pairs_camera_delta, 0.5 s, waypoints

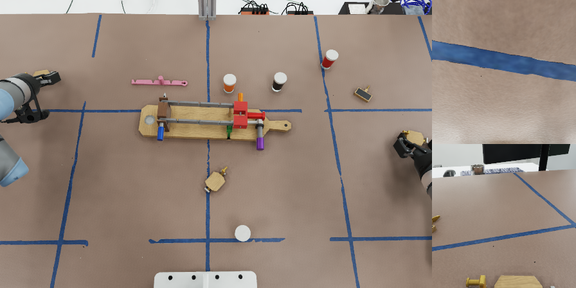R 621 -17 874, 21 -60 78, 97 24 -8, 87. L -580 -222 932, -17 -43 89, -98 20 -9, 88. Camera 813, 2 -35 -94

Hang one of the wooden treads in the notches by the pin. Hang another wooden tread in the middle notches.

R: position x=-1 y=+0 z=+0 rotation rx=-0.6 ry=+0.0 rz=+0.1 grip=-40 | L: position x=+0 y=-1 z=+0 rotation rx=-0.1 ry=+0.2 rz=-0.1 grip=-40
